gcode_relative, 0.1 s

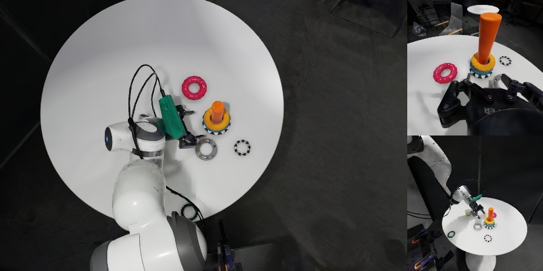R 633 -121 81, 14 -77 -62, -98 -17 0, 88. Camera 323 -88 1294, 21 -4 -98, -20 -98 -1

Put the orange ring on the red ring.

G91 G1 X1.0 Y-7.2 Z-4.1 A0.0 B0.0 C0.0 S88.4
